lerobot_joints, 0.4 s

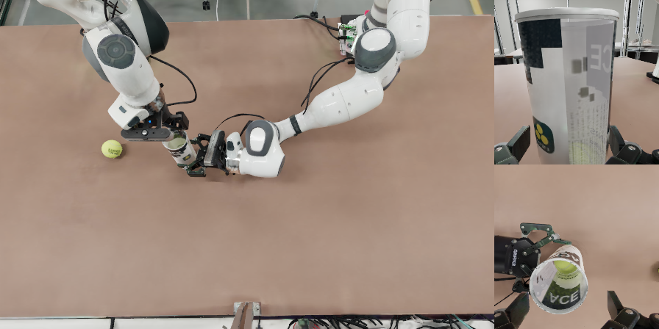R joints 14 5 19 -118 -3 123 36, 477 -220 243, 0 -2 -100, 1 -100 2, 85. L joints -10 92 -69 -67 -24 153 116, 481 -208 94, -21 -96 -19, -98 21 0, 85. Camera 864 34 1031, -34 -2 -94, 1 100 -2
{"right_j1.pos": 13.8, "right_j2.pos": 5.1, "right_j3.pos": 18.8, "right_j4.pos": -117.9, "right_j5.pos": -3.3, "right_j6.pos": 123.4, "right_j7.pos": 35.6, "right_grip.pos": 100, "left_j1.pos": -10.1, "left_j2.pos": 91.8, "left_j3.pos": -69.2, "left_j4.pos": -67.3, "left_j5.pos": -23.7, "left_j6.pos": 153.2, "left_j7.pos": 116.1, "left_grip.pos": 100}

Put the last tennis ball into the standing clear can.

{"right_j1.pos": 10.0, "right_j2.pos": -3.5, "right_j3.pos": 15.9, "right_j4.pos": -127.5, "right_j5.pos": 1.4, "right_j6.pos": 124.9, "right_j7.pos": 25.8, "right_grip.pos": 100, "left_j1.pos": -10.1, "left_j2.pos": 91.8, "left_j3.pos": -69.2, "left_j4.pos": -67.3, "left_j5.pos": -23.7, "left_j6.pos": 153.2, "left_j7.pos": 116.1, "left_grip.pos": 100}
